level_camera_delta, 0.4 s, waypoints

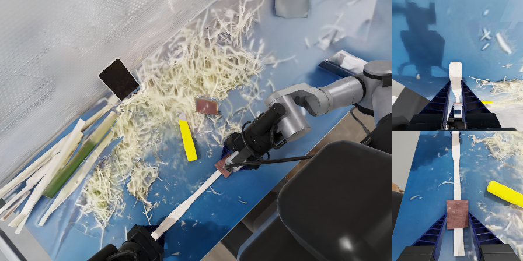R 93 964 62, -46 78 -43, -69 -1 72, 51. L -121 966 -143, 28 93 26, -68 0 73, 26. Camera 979, -1 98 17, 100 1 0

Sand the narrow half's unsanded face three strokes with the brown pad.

R520504519501500498459 L500500500500500500474
